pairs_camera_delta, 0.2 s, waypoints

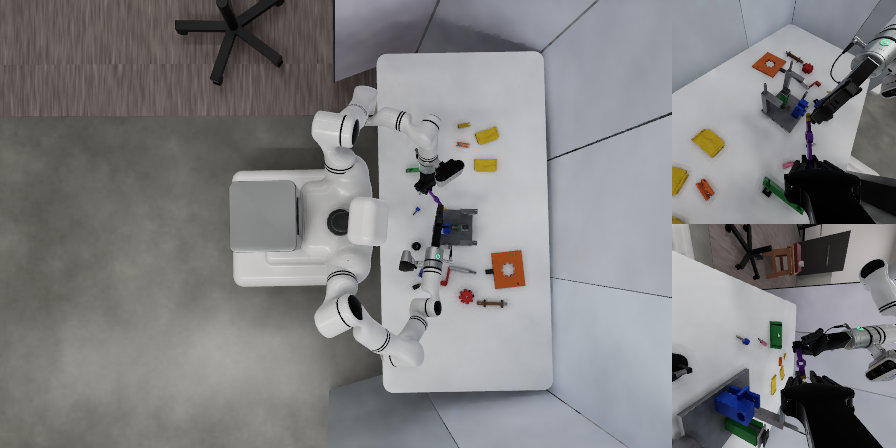R 335 -45 1860, 18 -92 36, -5 -37 -93, 20. L 301 -111 1897, 13 47 87, -81 56 -18, 6. Camera 2007, 0 -3 -100

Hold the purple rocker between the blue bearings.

R: position x=+5 y=+26 z=-9 rotation rx=-0.1 ry=-0.1 rz=+0.2 grip=-1 | L: position x=+0 y=+14 z=+0 rotation rx=+2.9 ry=-2.0 rz=-7.4 grip=-6
